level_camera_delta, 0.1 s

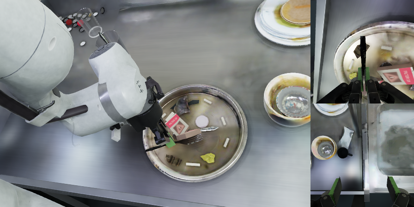R 417 337 260, 8 90 43, 98 0 -18, 88. L -158 675 350, 19 96 -21, -21 25 95, 7. Camera 721, -23 78 58, 96 28 0

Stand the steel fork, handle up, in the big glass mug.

R500500500 L492488484499499502493
